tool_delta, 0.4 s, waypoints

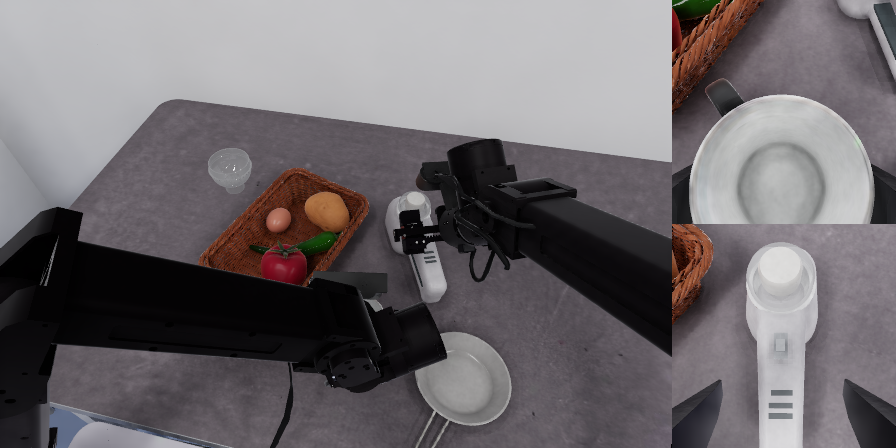R 156 499 420, -11 81 58, 99 3 15, 71. L 29 556 296, 4 76 65, 100 -3 -3, 82. Camera 631, 0 75 66, 100 0 0

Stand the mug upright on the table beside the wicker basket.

R495498505497497497499 L499493505503503500459
